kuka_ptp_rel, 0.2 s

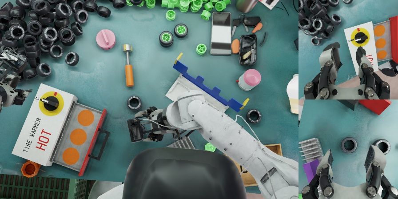R joints -52 -67 28 -92 -55 -50 51, 281 62 76, -18 60 -78, 96 29 0, 74. L joints 120 -17 -119 -112 16 -19 -59, 359 421 226, 36 -22 -91, -50 -86 0, 33. Camera 167 31 1299, 17 1 -99, 7 -100 0

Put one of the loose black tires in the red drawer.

R: PTP_REL {A1 4.25, A2 0.18, A3 -5.37, A4 1.30, A5 1.32, A6 1.61, A7 -2.73}
R: GRIP(73.6)
L: GRIP(34.3)
